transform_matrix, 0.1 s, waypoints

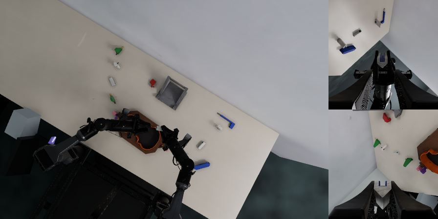R 383 -80 253, 39 83 -40, -71 -1 -70, 20. L 351 -5 288, 40 -82 -41, 71 1 70, 34. Camera 399 -84 1314, 7 5 -100, 50 -86 -1
right matrix: 0.587 -0.711 0.388 0.383 -0.560 -0.011 0.828 -0.080 -0.584 -0.703 -0.405 0.253; gripper: 0.020
left matrix: 0.571 0.715 0.404 0.351 0.572 0.007 -0.820 -0.005 -0.589 0.699 -0.405 0.288; gripper: 0.034

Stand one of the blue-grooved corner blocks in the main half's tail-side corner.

right matrix: 0.579 -0.704 0.411 0.386 -0.569 0.012 0.822 -0.080 -0.584 -0.710 -0.394 0.254; gripper: 0.000
left matrix: 0.568 0.715 0.408 0.352 0.577 0.008 -0.817 -0.006 -0.587 0.699 -0.408 0.287
